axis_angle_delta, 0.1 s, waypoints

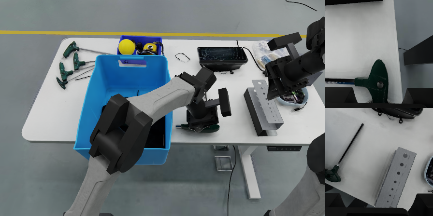R 387 -322 181, 35 20 -91, 41 -91 -4, 40. L 356 -96 28, -3 -49 -87, -100 5 1, 23. Camera -26 38 685, 58 -1 -82, 2 -100 2

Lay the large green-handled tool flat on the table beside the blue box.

right position: -0.1 -0.3 0.1; rotation: -0.77 -0.01 -0.64 1.6; gripper: 4.0
left position: 0.0 0.6 -1.4; rotation: 0.46 0.64 0.61 2.3; gripper: 0.0
